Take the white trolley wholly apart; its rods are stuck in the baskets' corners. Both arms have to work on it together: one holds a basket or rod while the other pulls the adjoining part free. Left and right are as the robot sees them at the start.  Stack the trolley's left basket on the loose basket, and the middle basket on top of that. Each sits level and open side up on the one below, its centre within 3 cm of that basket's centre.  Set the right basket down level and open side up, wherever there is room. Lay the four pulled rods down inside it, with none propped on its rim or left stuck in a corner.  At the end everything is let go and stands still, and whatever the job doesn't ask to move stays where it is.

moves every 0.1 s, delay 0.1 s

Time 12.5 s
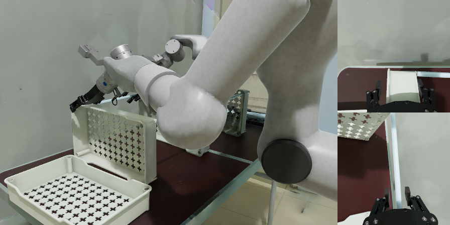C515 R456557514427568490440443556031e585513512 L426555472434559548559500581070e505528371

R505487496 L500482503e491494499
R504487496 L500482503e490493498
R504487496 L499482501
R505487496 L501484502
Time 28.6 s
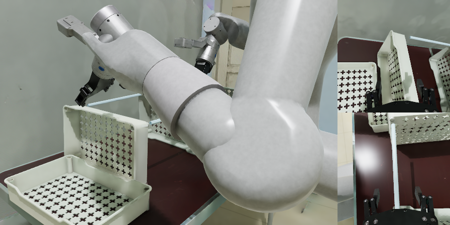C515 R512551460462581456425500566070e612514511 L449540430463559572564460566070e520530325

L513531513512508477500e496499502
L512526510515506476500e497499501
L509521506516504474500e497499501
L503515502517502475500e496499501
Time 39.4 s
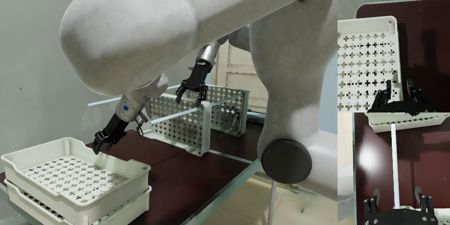C515 R512551460462581456425500566070e612514511 L452571425446578533560507580031e488500326

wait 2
R499500500e501500500
R497497502498503501500e505501498
R494494505495508503500e510503494
R493493510493512504500e516504491
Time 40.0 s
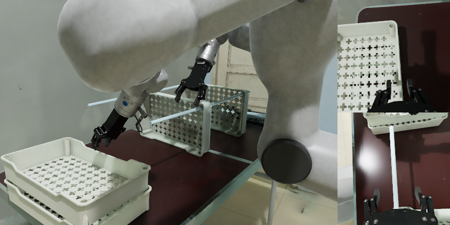C515 R511549461459580456427500568070e613514510 L452571424447578533560507580031e488500326

R494492514492515503500e520504489
R494492521492518503500e522504487
R496493529491521503500e526503484
R502495538491524502500e531501482
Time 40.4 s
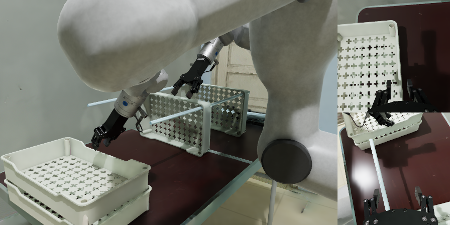C515 R507545468444572459445505583070e621515505 L452571424447578533560507580031e488500326

R508498546492526500500e533497481
R515501551493527498500e534494480
R523504556495528497500e534491479
R532506558497528495500e535487479
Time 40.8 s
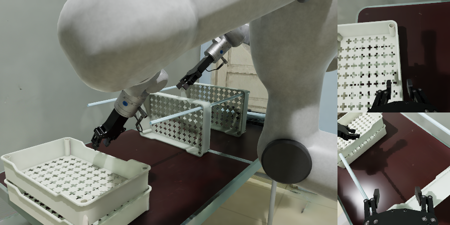C515 R509542488430567476480515597070e634514498 L452571424447578533560507580031e488500326

R540509557498527493500e534483480
R545508555499526493500e532481481
R549507551500524492500e529479482
R549506545501521491500e525478484
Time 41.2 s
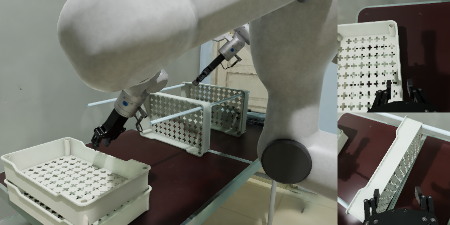C515 R525544512431572502520517596070e646508490 L452571424447578533560507580031e488500326

R548504538501518491500e521478487
R543502530502515492500e518480489
R537501524502512492500e514483491
R528500516501509494500e509487494
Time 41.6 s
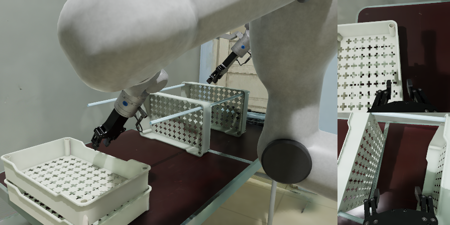C515 R542544528442579520545511588070e654500485 L452571424447578533560507580031e488500326

R516500509501505497500e506492496
R507501503e503496498
R502500501
hold
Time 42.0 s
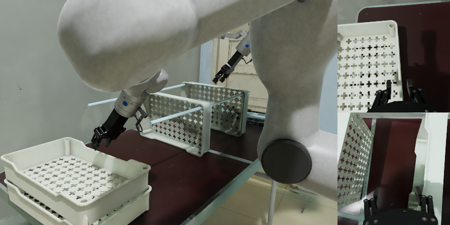C515 R548544531446581524551509585070e657497484 L452571424447578533560507580031e488500326

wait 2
R507502503500502498500e502496500
R523506508499506494500e506487498
R540509512498510489500e510477496
R551510514498512486500e512471496
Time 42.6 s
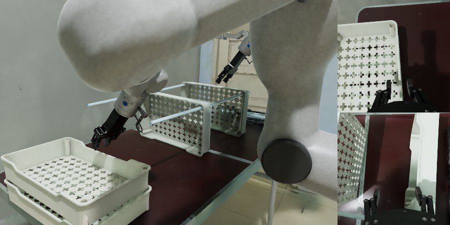C515 R554545533452584526557507582070e658494483 L452571424447578533560507580031e488500326

R548508512499511487500e510471496
R534505507499507490500e506479498
R515503502499503495500e502490500
R504501501
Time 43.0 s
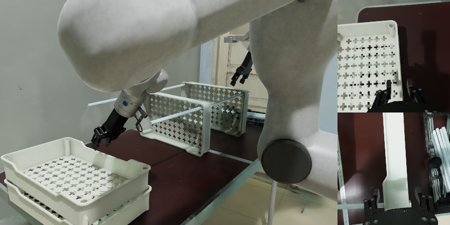C515 R570548537470591530568499573070e662485482 L452571424447578533560507580031e487499326

hold
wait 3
L515478528504512500500e494493504
L550437573510533502500e485480514
L561427575511536504500e482476517
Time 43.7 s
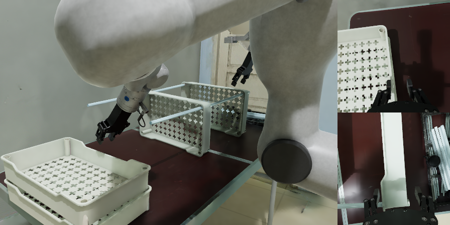C515 R570548537470591530568498573070e662484482 L461561438456576548576503565031e486497327

L535459537506519503500e490486510
L507491507500504501500
hold
hold
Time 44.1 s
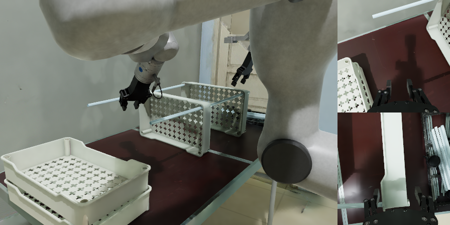C515 R570548537470591530568498573070e662484482 L470550447463572558585502552031e482492331

hold
hold
L510496512501506502500e497498507
L538485538501522506500e488490526
L571476559499539512500e480478549
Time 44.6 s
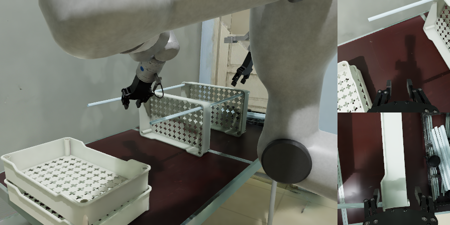C515 R570548537470591530568498573070e662484482 L476548454469571564592505540031e480489337

L590478557495549517500e479465564
L588490536490548520500e485456566
L566502513487539521500e494456557
L537505501490525515500e499468537
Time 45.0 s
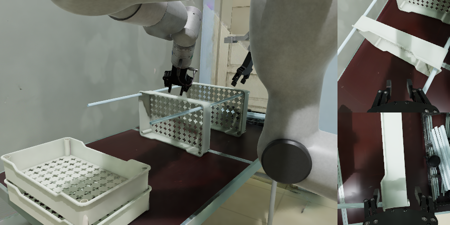C515 R570548537470591530568498573070e662484482 L507543469493573568594527481031e475479356

L513503499496510507500e501486515
L502501500
hold
hold
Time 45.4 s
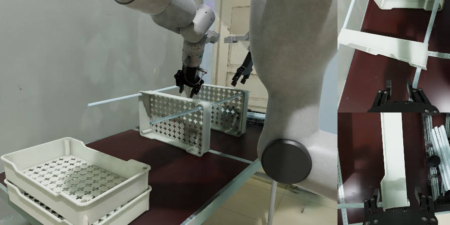C515 R570548537470591530568498573070e662484482 L513544470495577564587534465031e474472364

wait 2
R499502499e500500499
R497506497500498500500e500499500
R496508496e500499501
R498505497e500499500
hold
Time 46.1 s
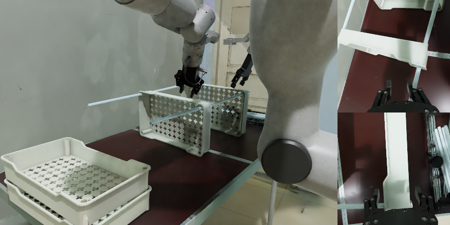C515 R569550536469591529567499574070e661484482 L514544470495577564587535465031e474472364

hold
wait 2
R499510501e500498501
R499527501e499494505
R501532499499500501500e499493506
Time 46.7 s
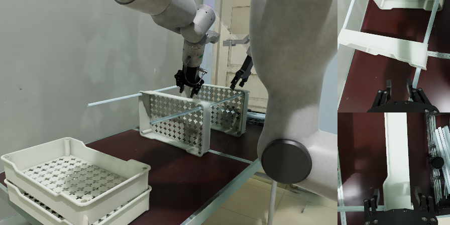C515 R569553537469590530567498574070e661483483 L514544470495577564587535465031e474472364

R502519498e500495503
R502506499
hold
hold
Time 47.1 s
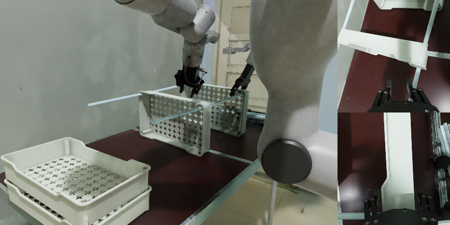C515 R569559537468590529567499575070e661482484 L514544470495577564587535465031e474472364

hold
R501501500500500500460
R500501500500500500460
R500501501500500500460
R500501500500500500460e500507497
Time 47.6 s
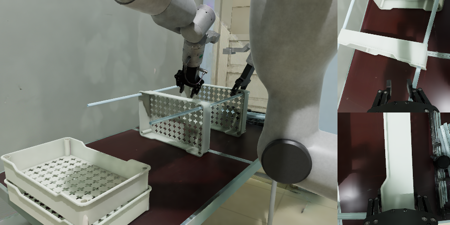C515 R569559537468590529567499575055e661482484 L514544470495577564587535465031e474472364

R500500500500500500460e500507497
R501500500500500500460
hold
hold
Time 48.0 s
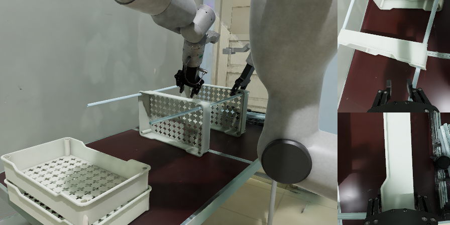C515 R569559537468590529566499575056e661483484 L514544470495577564587535465031e474472364

hold
hold
hold
hold
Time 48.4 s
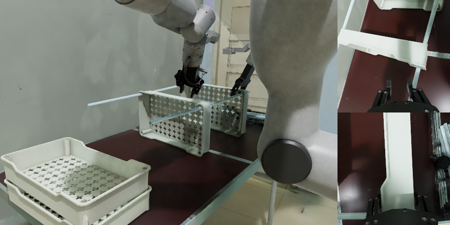C515 R569559537468590529566499575056e661483484 L514544470495577564587535465031e474472364

R495500497e498504503
R481499491498498501490e492513510
R464496484497496501490e485523519
R453490479498493502490e478527525
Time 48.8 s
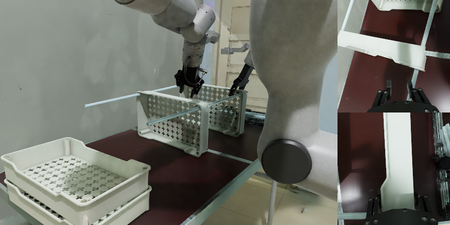C515 R566559535469591528566499575056e659487486 L514544470495577564587535465031e474472364

R451484479500490502490e476525526
R458481485502491502490e477519523
R469482493503494502490e483511517
R483489498502497502490e492505508
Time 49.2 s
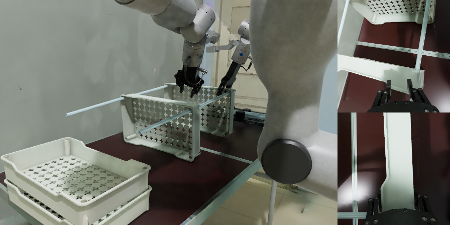C515 R551556527467591524558499581056e651495494 L514544470495577564587535465031e474472364

R492494500
R496496500
R497496500
R497496500
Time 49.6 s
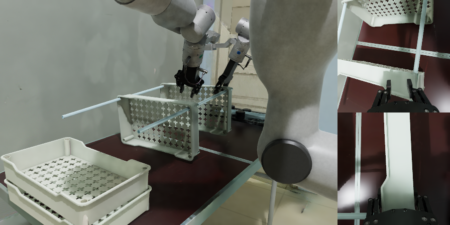C515 R549555527466591524556499583056e649496496 L514544470495577564587535465031e474472364

R497496500
R497497500
R498498501
hold
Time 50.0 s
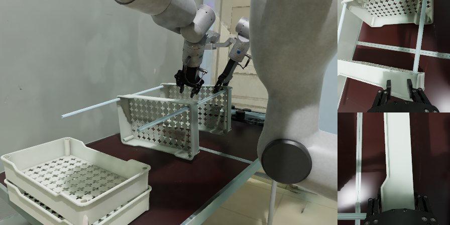C515 R548554527466591525556499583056e649496496 L514544470495577564587535465031e474472364

hold
hold
hold
R494500497500499501490e497502503
R481501491499497501490e488506511
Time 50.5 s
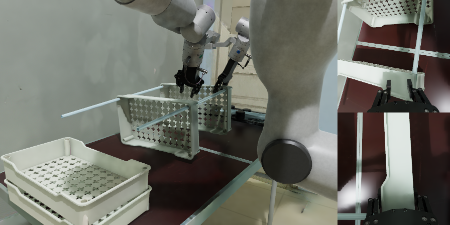C515 R547554527465590525556499583056e647497498 L514544470495577564587535465031e474472364

R467501484498494501490e477509521
R460499483499492502490e470507527
R462497485501492501490e469503527
R472496491502494499490e473499524
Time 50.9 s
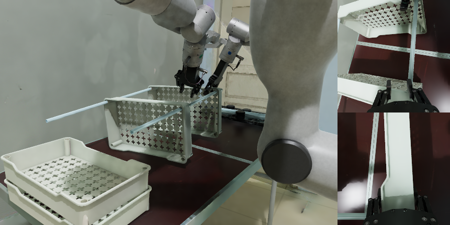C515 R536555520462590520549501587056e641499504 L514544470495577564587535465031e474472364

R482495497502496499490e482498516
R492496501e492499507
R497498501
hold
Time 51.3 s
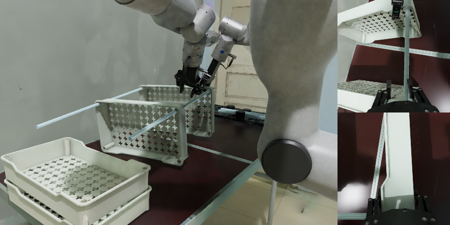C515 R530553519462590520545499589056e634499510 L514544470495577564587535465031e474472364

hold
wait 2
R499502499e499502500
R492504497499499500490e494503502
R484506494499497501490e488505506
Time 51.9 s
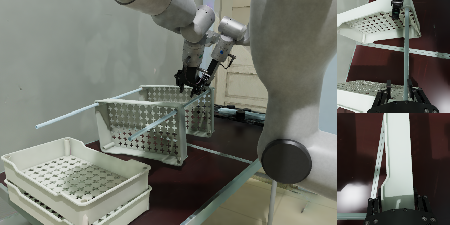C515 R529554518463591520545499589056e633499510 L514544470495577564587535465031e474472364

R478507493499495501490e483504508
R476507492500494501490e480503510
R476506494501494500490e479501511
R479505495501494500490e480499510
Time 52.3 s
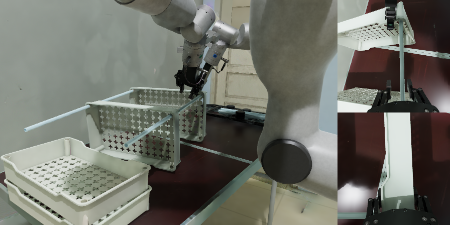C515 R521557515461590516539500592056e626500513 L514544470495577564587535465031e474472364

R483503499501495500490e484498508
R490501500e490499505
R496500501e496499502
hold
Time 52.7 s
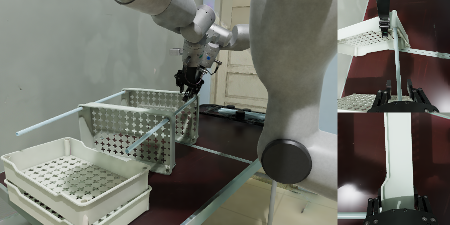C515 R515559514460590515534500594056e621500516 L514544470495577564587535465031e474472364

hold
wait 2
L494516502e500503501
L483547504500499499500e501510506
L479557501e502512507
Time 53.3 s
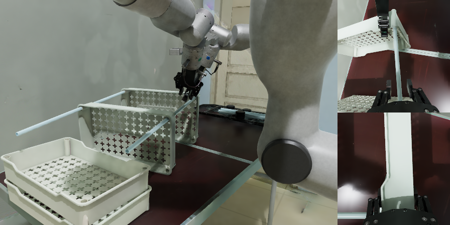C515 R515558514460590515534500594056e620500516 L512549471496576565587535465031e475473365

L488533497e501507504
L497508498
hold
hold
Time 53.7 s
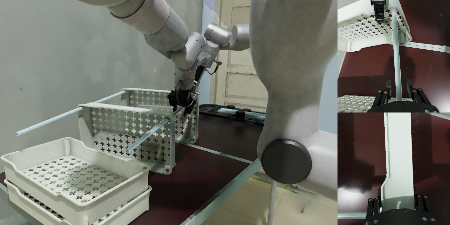C515 R515559514460590515534499594056e620500516 L508560470496577564588534466031e475475366

hold
L499500501500501501469
R499501500 L499500501500501501469
L499500501500500500481
Re500494503 L499500501500500500491
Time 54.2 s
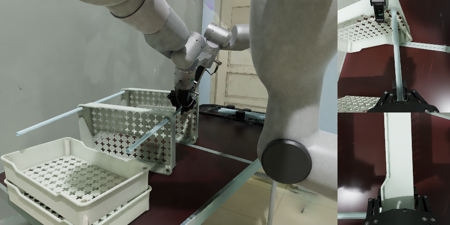C515 R515559514460590515534499594056e620500517 L508560470495577564587534465010e475475367

Re500494503 L500500501500500500491
L500500501500500500491
hold
hold
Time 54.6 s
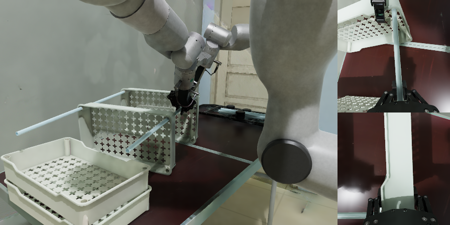C515 R515559514460591515534499594056e620498517 L508561471495577564587534465010e475475367

R500500502500499500490e501495502
R500500507500497501490e503488504
R501499513501495501490e506481506
R505499518501494500490e506476507
R507499521502494498490e505477506 L499502498
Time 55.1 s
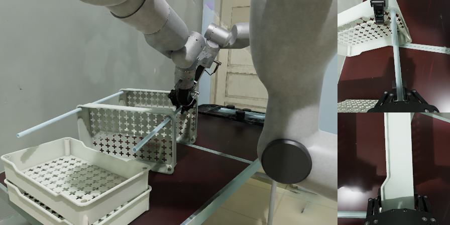C515 R514559515457590510528502596056e621494518 L509560472496576564587534465011e475475367

R508500520504496497490e503483504 L496503496
R506500517504499498490e502490502 L493505495
R502500502 L495501499
R502501501 L496500500
